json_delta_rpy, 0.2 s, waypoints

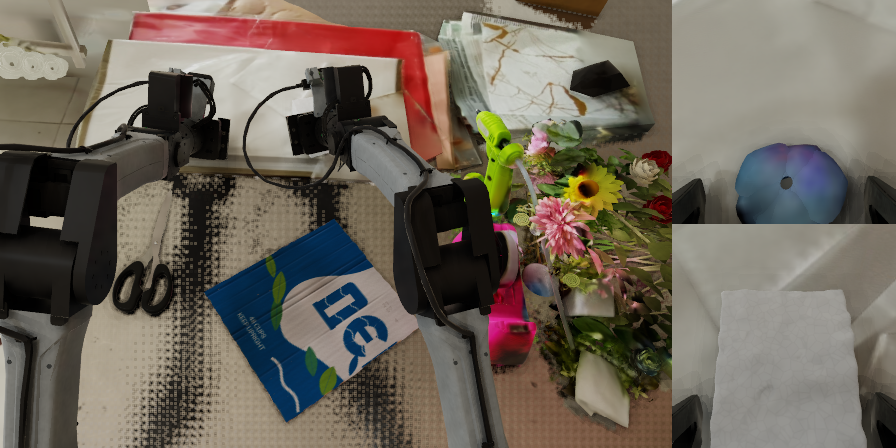R 647 -38 34, 70 26 -67, 35 -94 -1, 83. L 625 164 30, 75 -9 -66, -11 -99 0, 77. Camera 10 -3 714, 53 -9 -84, -1 -100 9

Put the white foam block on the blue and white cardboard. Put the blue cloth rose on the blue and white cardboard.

{"right": {"position": {"x": 2.7, "y": 0.3, "z": 3.4}, "rotation": {"roll": 0.4, "pitch": -1.0, "yaw": 0.1}, "grip": 0.79}, "left": {"position": {"x": 2.6, "y": 2.7, "z": 1.8}, "rotation": {"roll": -0.2, "pitch": -0.9, "yaw": 0.5}, "grip": 0.73}}
